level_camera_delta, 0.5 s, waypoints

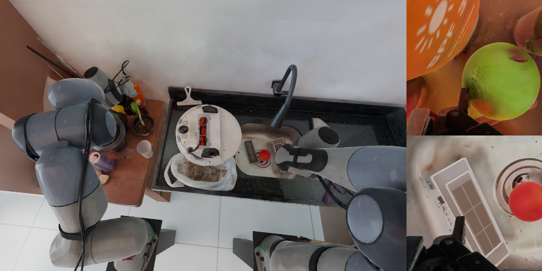R 418 891 310, 2 99 11, -96 -1 28, 75. L -419 927 629, 16 98 13, 47 4 -88, 82. Camera 949, 0 90 44, 100 0 0

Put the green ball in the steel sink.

R610374430500512500501 L501516516503500500501
